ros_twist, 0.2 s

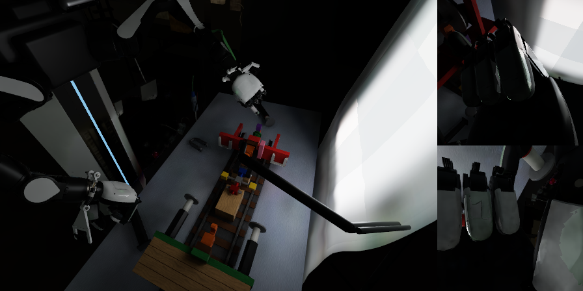R 229 -244 89, -42 -13 -90, -47 -82 34, 43, tips 39 102 69, 40 34 75, 23 74 8, 39 72 -5, 53 72 -17. L 419 338 186, 4 -2 -100, 87 -49 5, 44, tips 27 -107 74, 30 -37 76, 20 -74 9, 32 -73 -5, 47 -73 -20. Camera 619 -317 679, -32 60 -73, 88 47 0

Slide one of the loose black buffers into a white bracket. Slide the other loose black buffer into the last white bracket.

right_twist: {linear: {x: -0.029, y: 0.082, z: -0.028}, angular: {x: 0.35, y: -0.01, z: 0.25}}
right_gripper: {position: 0.049}
right_thumb: {thumb_x: 0.000, thumb_y: 0.000, thumb_z: 0.000}
right_index: {index_x: 0.000, index_y: 0.000, index_z: 0.000}
right_middle: {middle_x: 0.000, middle_y: 0.000, middle_z: 0.000}
right_ring: {ring_x: 0.000, ring_y: 0.000, ring_z: 0.000}
right_little: {little_x: 0.000, little_y: 0.000, little_z: 0.000}
left_twist: {linear: {x: -0.025, y: 0.140, z: 0.003}, angular: {x: 0.02, y: 0.12, z: 0.40}}
left_gripper: {position: 0.050}
left_thumb: {thumb_x: 0.000, thumb_y: 0.000, thumb_z: 0.000}
left_index: {index_x: 0.000, index_y: 0.000, index_z: 0.000}
left_middle: {middle_x: 0.000, middle_y: 0.000, middle_z: 0.000}
left_ring: {ring_x: 0.000, ring_y: 0.000, ring_z: 0.000}
left_little: {little_x: 0.000, little_y: 0.000, little_z: 0.000}
